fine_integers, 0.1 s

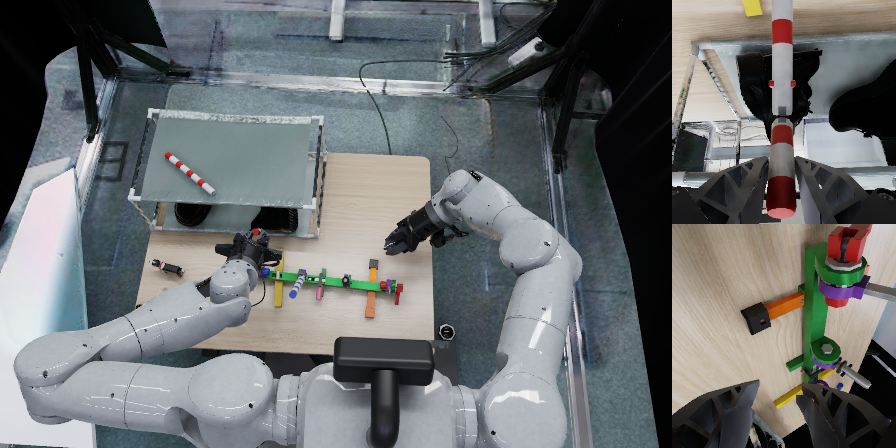R 422 -53 107, -29 65 -70, -85 15 50, 31. L 406 265 203, 78 -3 -62, 6 100 3, 16. Camera -23 53 1304, 38 2 -92, 5 -100 0
42180,-5324,10718,-15889,22734,11396,3083,40609,26461,20252,765,22378,-5,1584

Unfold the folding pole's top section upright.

42200,-5313,10727,-15884,22728,11395,3184,41466,26505,20488,847,23902,74,0
